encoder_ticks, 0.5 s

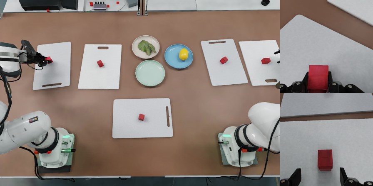R joints -55 51 15 -76 12 100 -138, 517 -884 73, -1 57 -82, 100 2 0, 67. L joints 26 22 -2 -130 -66 142 133, 531 661 52, 37 -46 -80, -78 -62 -1, 32. Camera -92 26 1038, 36 1 -93, -1 -100 -1
1420,2628,2222,1182,2186,3189,477,67,2339,2303,2024,568,1299,3666,3563,32

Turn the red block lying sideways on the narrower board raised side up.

1410,2758,2240,1361,2199,3066,480,68,2217,2250,2069,528,1509,3773,3282,0
